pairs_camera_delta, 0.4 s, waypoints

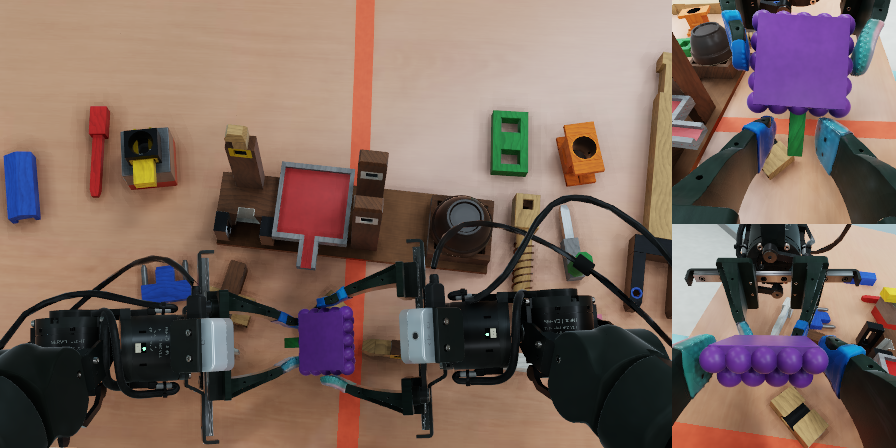R -3 101 823, -99 6 15, -4 -99 13, 59. L -39 107 854, 96 -1 27, 4 99 -13, 24. Camera 914, 0 -29 -96

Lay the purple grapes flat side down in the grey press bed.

R: position x=+0 y=+0 z=-1 rotation rx=+0.0 ry=-0.1 rz=+0.0 grip=-40 | L: position x=-13 y=+0 z=-5 rotation rx=-0.4 ry=-0.5 rz=-0.3 grip=+1
